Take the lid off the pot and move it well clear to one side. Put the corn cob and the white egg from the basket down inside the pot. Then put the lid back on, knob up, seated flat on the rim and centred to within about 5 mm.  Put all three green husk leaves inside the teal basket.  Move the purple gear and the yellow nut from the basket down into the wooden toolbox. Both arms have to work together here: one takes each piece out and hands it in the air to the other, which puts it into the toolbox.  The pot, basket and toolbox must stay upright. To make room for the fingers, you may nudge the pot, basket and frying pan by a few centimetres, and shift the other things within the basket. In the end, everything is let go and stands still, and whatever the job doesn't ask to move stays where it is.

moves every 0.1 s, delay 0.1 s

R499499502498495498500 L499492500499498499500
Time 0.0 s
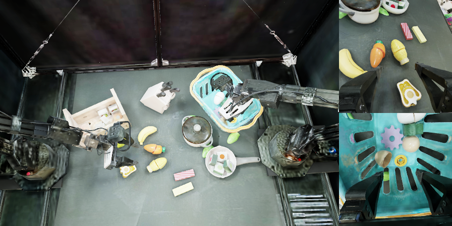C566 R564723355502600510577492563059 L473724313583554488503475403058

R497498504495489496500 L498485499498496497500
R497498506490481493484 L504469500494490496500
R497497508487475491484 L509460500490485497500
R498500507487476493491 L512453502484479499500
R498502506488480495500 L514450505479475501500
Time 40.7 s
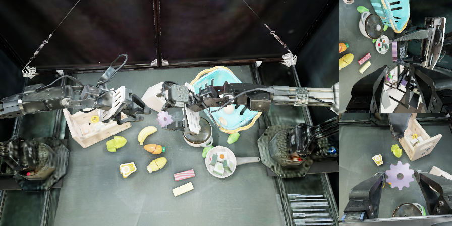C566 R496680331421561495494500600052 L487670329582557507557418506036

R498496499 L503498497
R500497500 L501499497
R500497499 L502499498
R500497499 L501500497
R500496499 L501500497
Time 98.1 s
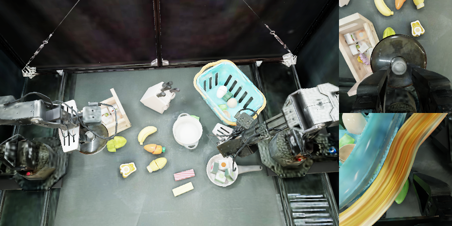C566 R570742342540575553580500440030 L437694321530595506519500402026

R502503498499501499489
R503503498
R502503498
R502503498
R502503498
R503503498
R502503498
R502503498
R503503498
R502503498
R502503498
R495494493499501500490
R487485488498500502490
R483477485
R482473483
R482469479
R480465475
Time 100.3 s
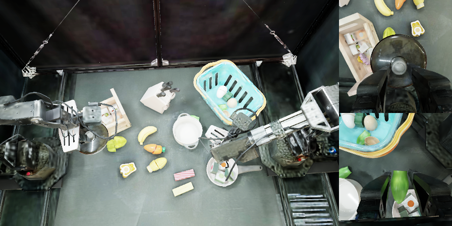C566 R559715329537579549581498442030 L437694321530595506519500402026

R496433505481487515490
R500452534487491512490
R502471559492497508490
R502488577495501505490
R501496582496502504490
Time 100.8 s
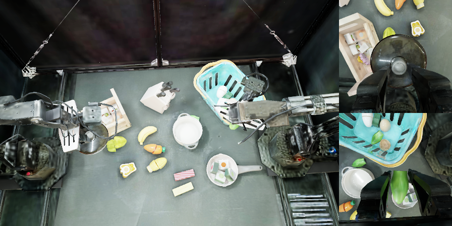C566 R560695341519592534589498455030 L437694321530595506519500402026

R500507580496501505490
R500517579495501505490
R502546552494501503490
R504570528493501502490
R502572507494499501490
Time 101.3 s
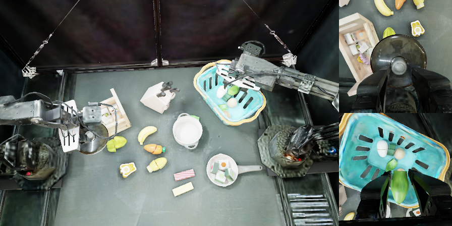C566 R563704372516596525588498452030 L437694321530595506519500402026

R501563500496500501490
R499552500
R499547499
R500539500
R500533501500499500490
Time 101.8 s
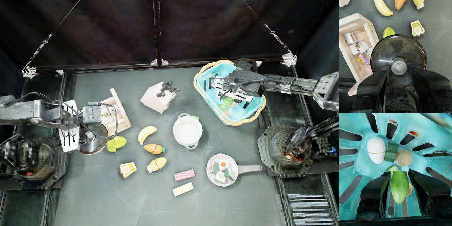C566 R563729373514597521588497453030 L437694321530595506519500402026

R498520501
R497509502
R498504500500501501514
R499503500500501501511
R499503500500500500506
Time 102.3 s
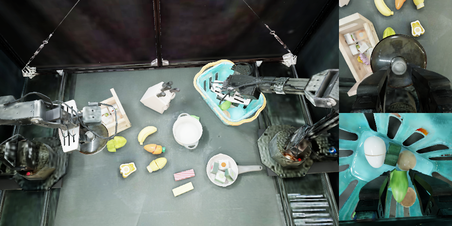C566 R563734373514597521589497454036 L437694321530595506519500402026

R500503500
R500503499
R500503499
R495487502501500502500
R491471505501500503500
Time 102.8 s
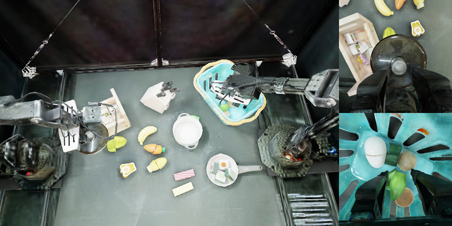C566 R563734373514597521589497454040 L437694321530595506519500402026

R490450505500497503500
R491438504499493503500
R494426502497483501500
R495418500494475500500
R478431483492468499500
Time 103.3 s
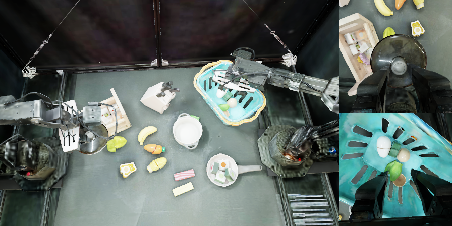C566 R562711374511597519595495468040 L437694321530595506519500402026

R461447467491464499500
R443472450491463500500
R434489442492464500500
R431500440493466501500
R432504441493466502500
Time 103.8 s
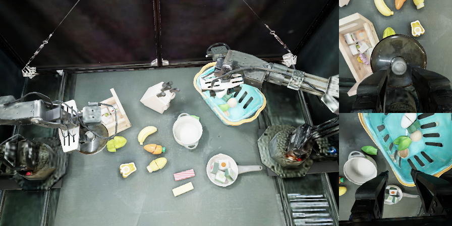C566 R545695358507599510597491520040 L437694321530595506519500402026

R435513447493469502492
R437520452494470503492
R440527458494472504495
R442531461494473504500
R460538470496480502500
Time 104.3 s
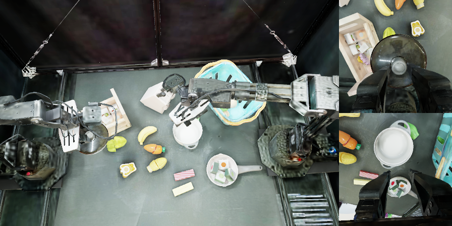C566 R520705338504600502578496563032 L437694321530595506519500402026

R476544476497486500500
R488538485498492500500
R496534490498496500500
R496519494
R495507495499499502500
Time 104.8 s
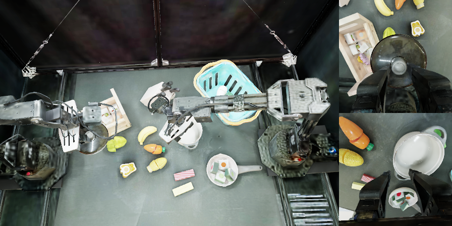C566 R512721332505600499567498574032 L437694321530595506519500402026

R494498496
R493494497500500503500
R493495497500499503500
R493495497500499503500
R493495497500500503500
R493495497500500503500
R494496497500499503500
R494495497500499503500
R493495497500499503500
R493495496500499503500
R494496496500499503500
R493495496500499503500
R493495496499500503500
R494495496499500503500
R494495496500499503500
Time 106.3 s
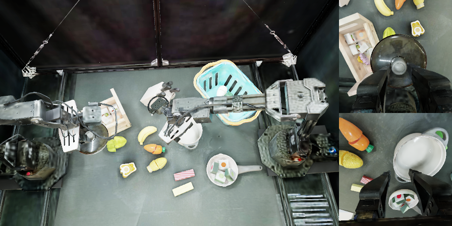C566 R512722332505600499567497574032 L437694321530595506519500402026

R494495497500499503500
R494495496500499503500
R494495496500499503500
R494495496499500503500
R494496496
R494495496500499503500
R494495496500499503500
R494495496500499503500
R494495496499500503500
R494496496
R494496496
R494495496500499503500
R494496497
R496506495500499502500
R499516494499499501500
R500523493
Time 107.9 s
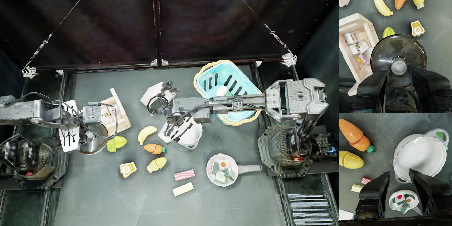C566 R512723332504600499567498574032 L437694321530595506519500402026

R500524492
R498521493
R497520492
R497512493
R496505494500500502500
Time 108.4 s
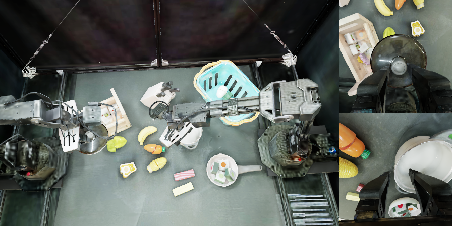C566 R512732332505600499567498574032 L437694321530595506519500402026

R496501493500500502494
R497501494500500501494
R498500494500499501487
R498501494499499501487
R498501494499499501488
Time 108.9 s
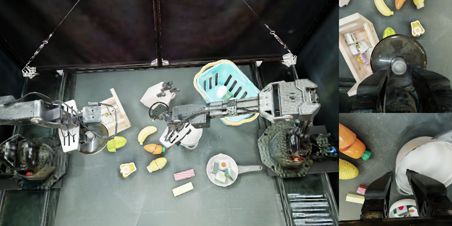C566 R512732331504600499567498574019 L437694321530595506519500402026

R498500494499499501491
R497500494500499501493
R498500495500500501495
R498501494
R498501494
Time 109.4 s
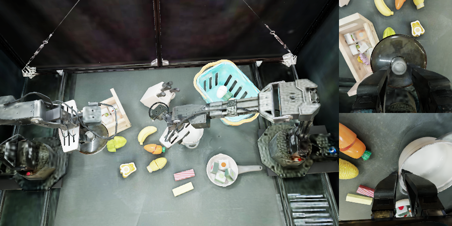C566 R512732331504600500567498574004 L437694321530595506519500402026

R498500494
R503499491499494501504
R508497487499489501500
R512498484499485501500
R512498484499485502500
R511497482499485502500
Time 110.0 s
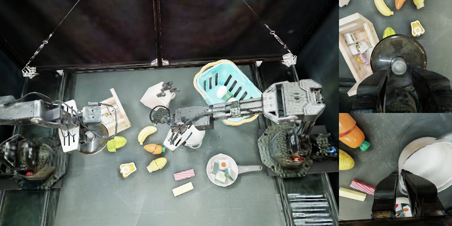C566 R515732329504600500557497582004 L437694321530595506519500402026

R511498481499485501500
R512498481499484501500
R512498481498484502500
R512498482498484502500
R512498482498485502500
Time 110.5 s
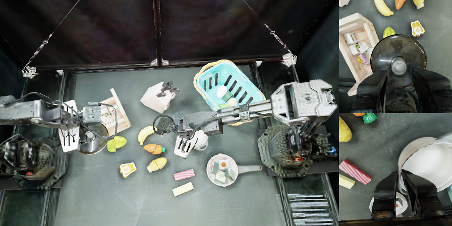C566 R521732325505600501537498593004 L437694321530595506519500402026

R512498482498485502500
R513499483499484501500
R513499483499483501500
R514499483499484501500
R512499484498485502500
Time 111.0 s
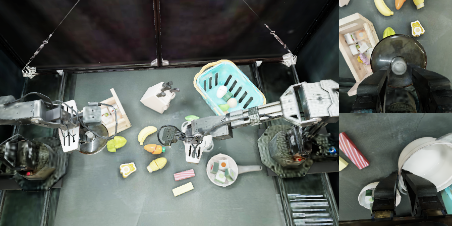C566 R527732321504600501514498599004 L437694321530595506519500402026

R511499484498485502500
R505498487498491502500
R500497489498496502500
R498498491498498502523
R498498492499498502523
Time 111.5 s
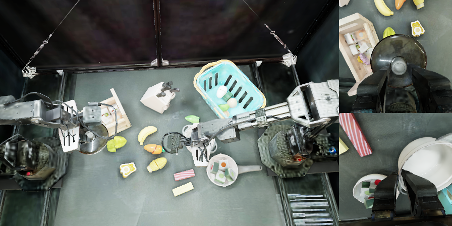C566 R531731319504600501500499600008 L437694321530595506519500402026

R498499493499498501515
R498498494
R498498494
R498498494
R498499494
R493484494499499503500
R488470494499499504500
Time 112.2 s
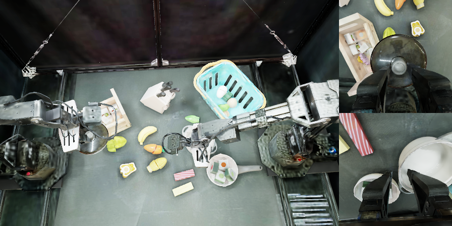C566 R531731318504600501500499600026 L437694321530595506519500402026

R487462494499508504500
R489461494499517503500
R492465496500532501500
R493467497501542500500
R494472499502548499500
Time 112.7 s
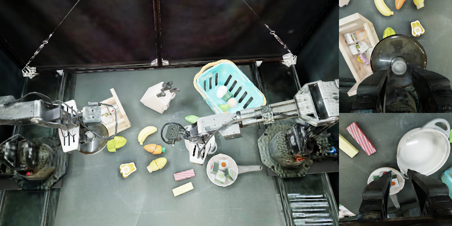C566 R530719318506600501529498596026 L437694321530595506519500402026

R494475500502549499500
R495480504503549498500
R495483509504550498500
R496488514505550497500
R497493517506550497500
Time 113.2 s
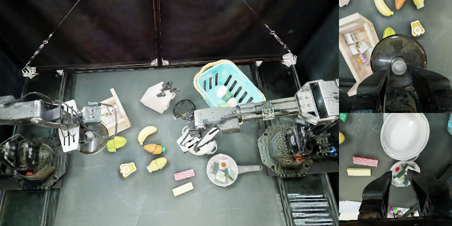C566 R531711320513599501588488545026 L437694321530595506519500402026

R498497521507550497506
R498498523507549497506
R497499523508549497506
R497499524509549497500
R498500524510549497509
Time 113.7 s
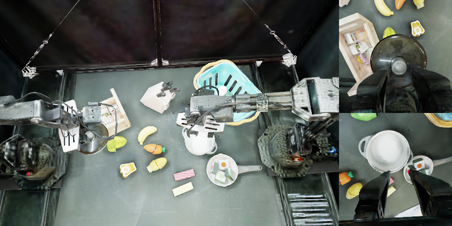C566 R532710329521598500592481466033 L437694321530595506519500402026

R498500523511549497507
R497500524512549497500
R498499524512549497500
R498500523512546497500
R497502521512544497500
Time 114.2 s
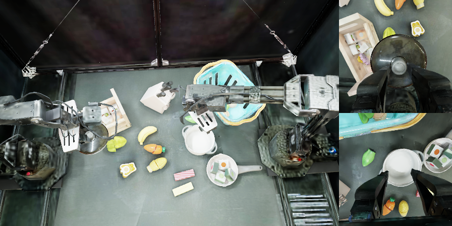C566 R533711339528596501538490408040 L437694321530595506519500402026

R496505520509532496500
R495507520506521495500
R493513522503510495500
R492519524501503494500
R495524520500501495500
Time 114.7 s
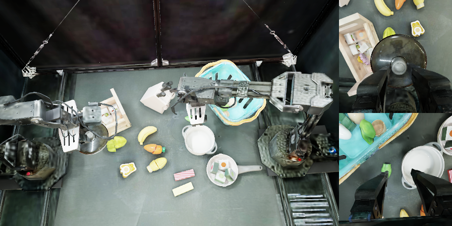C566 R532715349536593500499500400040 L437694321530595506519500402026

R499526515499500496500
R500525510
R501524506
R501515503
R501507501
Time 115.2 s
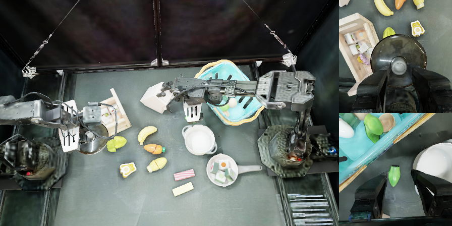C566 R532725355540592499499500400040 L437694321530595506519500402026

R499501500
R497499498499500501500
R497498498
R497498499
R497499499
R497499499
R497499499
R496498500
R496499499
R497498500
R497498500
R497498500
R497498500
R497498500
R497499500
R498499499
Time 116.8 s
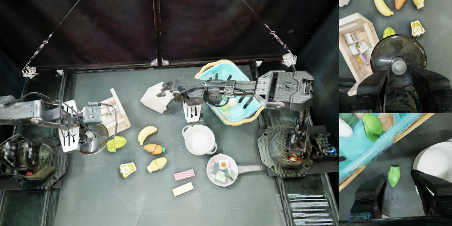C566 R532725354540592499499499400040 L437694321530595506519500402026

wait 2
R501508502500502499500
R502517504500504498500
R502523505500505498500
R503524506500506498500
R503523505500505498500
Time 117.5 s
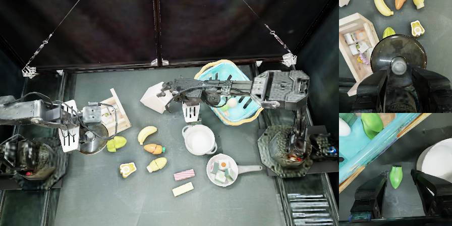C566 R531730356540591498496499400040 L437694321530595506519500402026

R505523503499504498500
R505523501500502498500
R505522501
R505519499
R505518499
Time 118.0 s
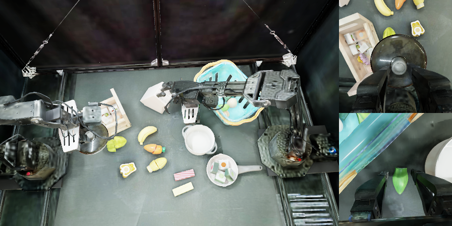C566 R531738358541591496493499400040 L437694321530595506519500402026

R505516499
R505515499
R505511499
R505507499
R503505499
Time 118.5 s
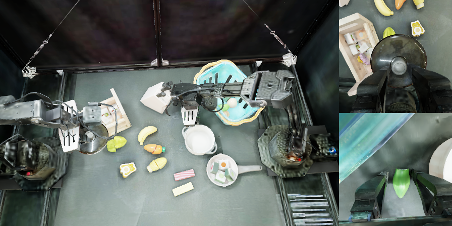C566 R531742358541591496493499400040 L437694321530595506519500402026

R501504499500500499500
R501504500
R501504499
R502505499
R501504499
R501504499
R502504499
R501504499
R501504500
R501504499500501499477
R501504499500501499477
R501504501501500499487
R501504501501500500489
R501504500501500500489
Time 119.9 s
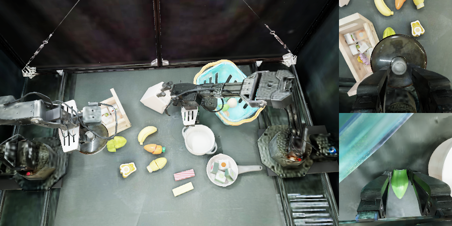C566 R531742357541591496493499400029 L437694321530595506519500402026

R501504500501500500489
R501504500
R501503501
R501504500
R501503501
R502504500
R501504500
R501504501
R501504501
R501504500
R501504501
R501504500
R501504500
R498494499
R495483499501500501490
R494474498
R495469496
R496464493
R497462490
R498459488
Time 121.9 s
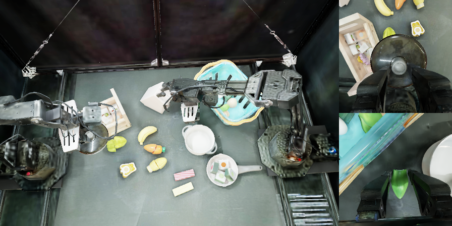C566 R531732357541591496492499400029 L437694321530595506519500402026

R497458486
R497452485
R498446483501500502490
R502439488498492505490
R505435494495485509490
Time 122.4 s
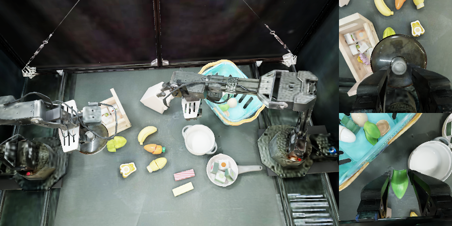C566 R530713352541591496494499400029 L437694321530595506519500402026

R526447512492473510490
R546462528491466511490
R560483544492465511490
R564497550494466511490
R554523542496463512490
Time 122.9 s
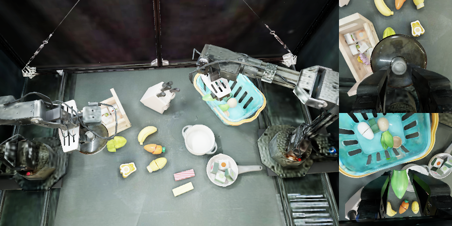C566 R546695362526597499543487410029 L437694321530595506519500402026

R543543532498459513490
R524561516499463511490
R510567505500469509490
R503559499501480505490
R502548498501490502490
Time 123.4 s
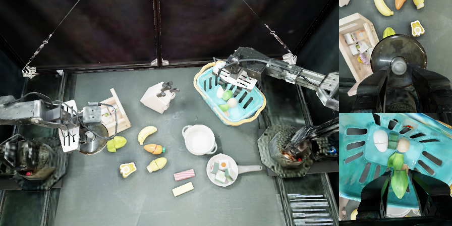C566 R560715373507600504585496448029 L437694321530595506519500402026

R503543498500496500490
R503542498
R503537498
R502533499
R502520500
